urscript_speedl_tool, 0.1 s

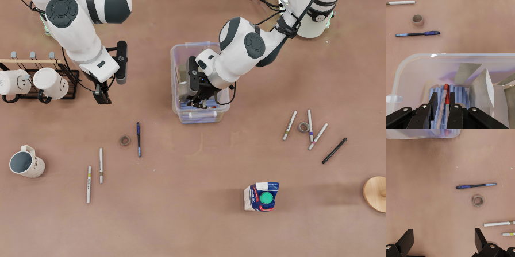R -285 833 443, 0 100 -1, 5 -1 -100, 88. L -24 939 455, -50 86 -3, -6 0 100, 21. Camera 1059, -2 94 35, 100 2 0

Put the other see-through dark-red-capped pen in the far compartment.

speedl(in_tool([0.000, 0.000, 0.000, 0.00, 0.00, 0.00]), a=5) # right
rq_move(1) # right
speedl(in_tool([0.016, 0.001, -0.039, 0.00, 0.00, 0.00]), a=5) # left
rq_move(193) # left
